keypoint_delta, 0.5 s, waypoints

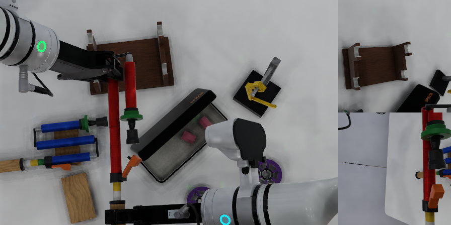R -67 738 50, -86 50 0, 50 86 9, 20. L -83 717 246, 50 86 9, 87 -50 0, 15. Camera 924, 0 97 26, 100 0 0

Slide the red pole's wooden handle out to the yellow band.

R500500499492487499507513502 L500500501487507500513493500
